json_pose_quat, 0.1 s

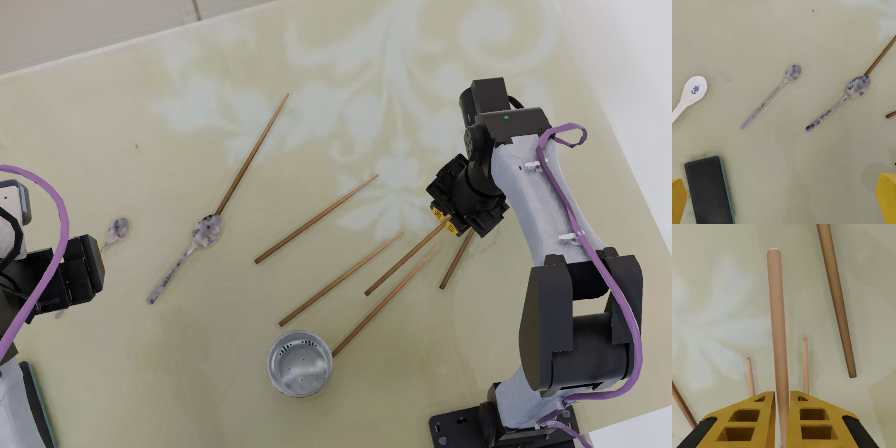R 290 -215 76, -8 23 -97, -86 -51 -5, 4. L 275 277 298, 44 1 -90, 2 -100 0, 93. Camera 51 -4 1060, 26 -5 -96, -20 -98 0
{"right": {"position": [0.290, -0.215, 0.076], "rotation": [0.082, -0.862, 0.490, 0.094], "gripper": 0.004}, "left": {"position": [0.275, 0.277, 0.298], "rotation": [0.002, -0.974, -0.008, -0.225], "gripper": 0.093}}

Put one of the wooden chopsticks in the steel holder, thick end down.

{"right": {"position": [0.278, -0.185, 0.136], "rotation": [0.127, -0.907, 0.400, 0.032], "gripper": 0.000}}
